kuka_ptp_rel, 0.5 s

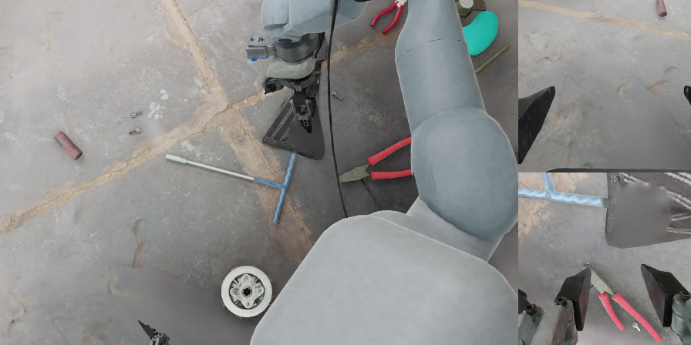R joints 16 44 -117 67 90 -41 -37, 278 -381 111, -42 20 -88, 37 -85 -37, 45. L joints 113 -75 -30 -122 -10 15 1, 304 211 234, 81 -12 -58, -14 -99 1, 101. Camera 109 41 1453, 14 -19 -97, -81 -59 0

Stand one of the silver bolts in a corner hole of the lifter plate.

R: PTP_REL {A1 5.81, A2 5.48, A3 -13.32, A4 3.08, A5 31.27, A6 0.58, A7 23.31}
